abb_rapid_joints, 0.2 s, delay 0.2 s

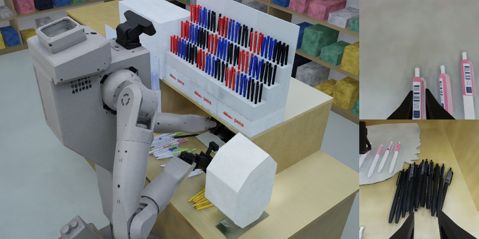R joints 34 -30 13 127 -32 -22 -33, 388 -230 105, 86 -5 -50, -6 -100 0, 27. L joints 19 4 -41 -79 47 40 -45, 639 -70 30, 65 -7 -76, -11 -99 1, 14. Camera -575 -1241 1306, 49 66 -56, 81 -59 0
T_ROB_R: MoveAbsJ [33.8,-30.3,13.4,127.4,-32.3,-21.6,-33.3], vmax, fine, tool0;
T_ROB_R: g_MoveTo 26.8;
T_ROB_L: MoveAbsJ [18.7,4.0,-40.5,-78.8,47.3,40.2,-44.6], vmax, fine, tool0;
T_ROB_L: g_MoveTo 14.1;

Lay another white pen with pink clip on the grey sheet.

T_ROB_R: g_MoveTo 27.4;
T_ROB_L: MoveAbsJ [18.7,4.1,-40.8,-78.3,47.3,39.9,-44.3], vmax, fine, tool0;
T_ROB_L: g_MoveTo 29.1;
